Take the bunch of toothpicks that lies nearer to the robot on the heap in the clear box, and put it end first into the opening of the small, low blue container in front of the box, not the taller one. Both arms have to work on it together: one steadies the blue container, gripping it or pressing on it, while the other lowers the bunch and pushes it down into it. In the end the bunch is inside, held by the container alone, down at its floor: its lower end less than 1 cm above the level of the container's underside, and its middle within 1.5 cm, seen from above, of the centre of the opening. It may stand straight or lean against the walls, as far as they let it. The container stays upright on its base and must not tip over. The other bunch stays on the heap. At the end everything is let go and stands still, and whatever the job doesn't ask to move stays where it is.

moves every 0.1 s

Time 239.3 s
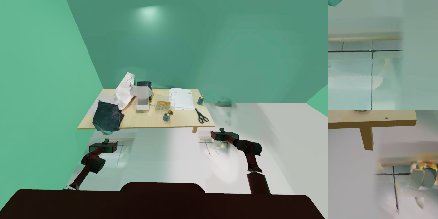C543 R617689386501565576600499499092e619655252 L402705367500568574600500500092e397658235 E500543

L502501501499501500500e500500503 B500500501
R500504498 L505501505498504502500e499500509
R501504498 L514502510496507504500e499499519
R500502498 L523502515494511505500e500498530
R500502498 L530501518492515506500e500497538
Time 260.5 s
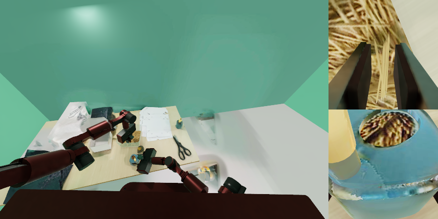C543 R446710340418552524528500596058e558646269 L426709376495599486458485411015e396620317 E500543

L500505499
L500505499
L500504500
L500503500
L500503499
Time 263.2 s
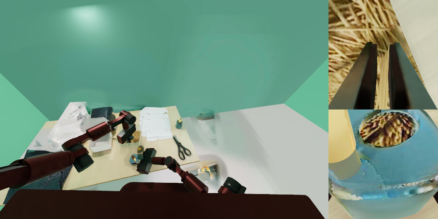C543 R446710340418552524528500596059e558646269 L427708375495599487459486410008e394622316 E500543

L500486499
L500488500500499499493
L501488499501497498493
L501487498501495498493
L501487497500496498493
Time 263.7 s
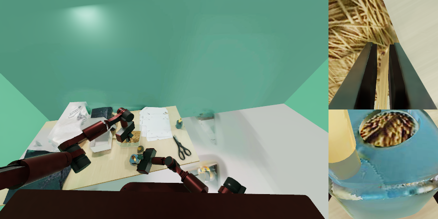C543 R446710340418552524528500596059e558646269 L427701374498599488463488408008e391623315 E500543

L501487497501496498493
L502487497501495498493
L501487497500496498493
L501489499500497498493
L501490497501495498493
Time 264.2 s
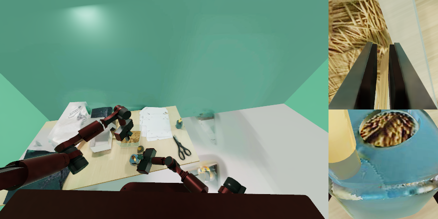C543 R446710340418552524528500596059e558646269 L428694373503599489470490405008e387624313 E500543

L503489495502492497493
L503489494502491496493
L502491495501494497493
L502492494501493496493
L504491493502489494493
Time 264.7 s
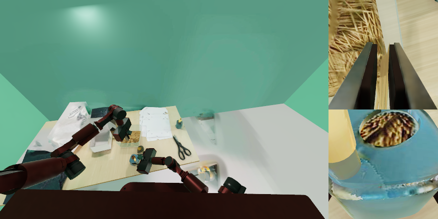C543 R446710340418552524528500596058e558646269 L430689370512599493485495401008e383628308 E500543

L503494493501491496493
L503494493501491496493
L505491492502489495493
L503493493502491496493
L503494493501491495493
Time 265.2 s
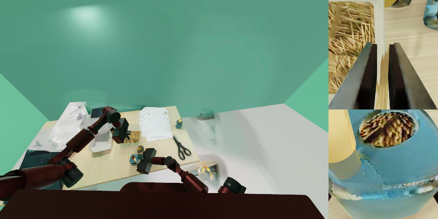C543 R446710340418552524528500596058e558646269 L432684367521598498503498400008e381634301 E500543

L504492492502489494493
L504493493501492496493
L501498497500497499493
hold
hold
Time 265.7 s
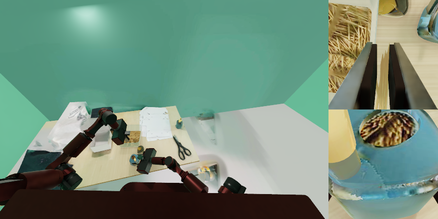C543 R446710340418552524528500596058e558646269 L433683364525597501512498401008e380638296 E500543

hold
L503500495502499493493
L507501491504497486493
L507504487503497483493
L507504487503498483493
L506504488504497484493
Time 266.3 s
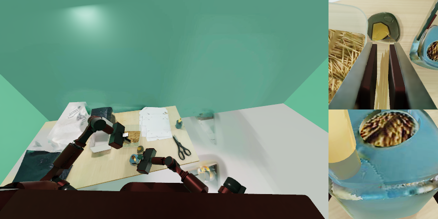C543 R446710340418552524528500596058e558646269 L436683360549587509516501401008e376645283 E500543

L507503488504497484493
L507503488503497484493
L507503487503497483493
L507502487504497483493
L507502488503497484493
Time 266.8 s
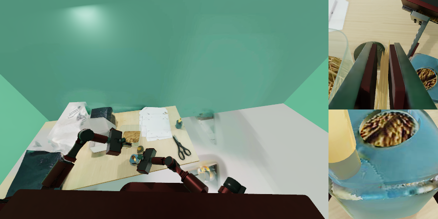C543 R446710340418552524528500596058e558646269 L440684354572567518522502402008e375651265 E500543

L507503488503497484493
L507502488504497483493
L507502488503497483493
L506501488503497484493
L506501488503497484493
